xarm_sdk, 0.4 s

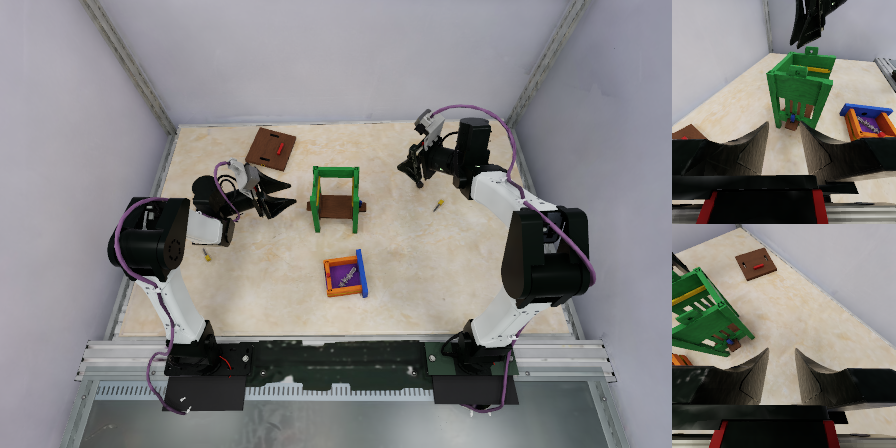R 459 -179 167, 61 70 -37, 75 -66 -1, 40. L 392 125 130, 35 -94 4, -94 -35 -2, 48. Camera -108 -19 862, 48 3 -88, 0 -100 -3
right.set_servo_cartesian([459.4, -179.3, 166.7, -178.6, -68.6, 47.4])
right.set_gripper_position(388)
left.set_servo_cartesian([392.0, 125.4, 129.5, -22.6, -87.7, 133.0])
left.set_gripper_position(467)

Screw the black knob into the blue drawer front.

right.set_servo_cartesian([479.2, -224.7, 139.9, -185.3, -74.9, 35.6])
right.set_gripper_position(386)
left.set_servo_cartesian([391.9, 125.5, 129.7, -24.0, -87.6, 134.4])
left.set_gripper_position(462)
